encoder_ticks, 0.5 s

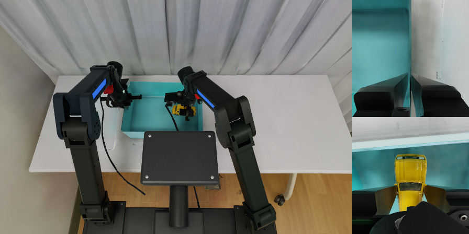R joints 24 144 113 -54 -12 -60, 438 -13 58, 1 20 -98, -100 8 1, 43. L joints 0 132 99 -58 6 2, 430 242 81, -1 -10 -99, -1 99 -10, 3. Camera 2 0 875, 44 3 -90, 3 -100 -1
2322,3684,3334,1428,1914,1360,43,2051,3553,3170,1390,2115,2066,3

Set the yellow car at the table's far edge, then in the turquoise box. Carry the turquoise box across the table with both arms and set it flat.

2327,3715,3318,1491,1882,1370,0,2050,3559,3169,1397,2121,2052,0
